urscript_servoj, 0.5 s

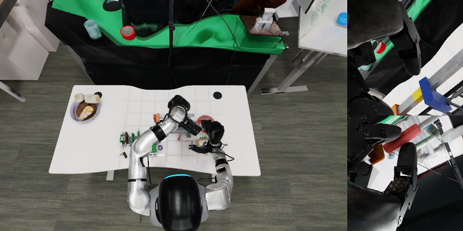R joints -17 -27 15 37 -45 -25 -73, 367 -168 183, 88 43 -19, 24 -7 97, 12, tips -8 78 125, 2 99 124, -44 50 62. L joints -95 15 -71 33 29 19 -52, 373 -17 274, -1 47 -88, -66 66 36, 50, tips -16 -57 127, -17 -118 126, -52 -47 58. Camera 1 3 1077, 42 -2 -91, -8 -100 -2
servoj([-0.2884, -0.4673, 0.2535, 0.6534, -0.7910, -0.4444, -1.2813]) # right
rq_move(225) # right
set_thumb([-0.008, 0.078, 0.125]) # right
set_index([0.002, 0.099, 0.124]) # right
set_middle([-0.044, 0.050, 0.062]) # right
servoj([-1.6656, 0.2654, -1.2382, 0.5751, 0.5131, 0.3273, -0.9009]) # left
rq_move(128) # left
set_thumb([-0.016, -0.057, 0.127]) # left
set_index([-0.017, -0.118, 0.126]) # left
set_middle([-0.052, -0.047, 0.058]) # left

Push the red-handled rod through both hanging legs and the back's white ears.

servoj([-0.2889, -0.4615, 0.2547, 0.6585, -0.7921, -0.4472, -1.2862]) # right
rq_move(255) # right
servoj([-1.6656, 0.2656, -1.2382, 0.5750, 0.5128, 0.3276, -0.8998]) # left
rq_move(120) # left
set_index([-0.017, -0.117, 0.126]) # left
